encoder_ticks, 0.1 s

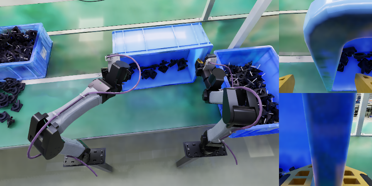R joints -9 93 30 61 -13 -1, 435 -339 195, 100 7 -3, 7 -100 0, 16. L joints -42 83 67 -22 -40 -25, 365 119 258, 88 7 -48, 6 -100 -3, 70. Camera -151 18 938, 48 -1 -88, -6 -100 -2
1951,3109,2390,2747,1904,2040,16,1568,2997,2813,1792,1596,1765,70

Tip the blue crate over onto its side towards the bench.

1951,3102,2381,2737,1892,2038,0,1571,2999,2823,1802,1598,1764,70
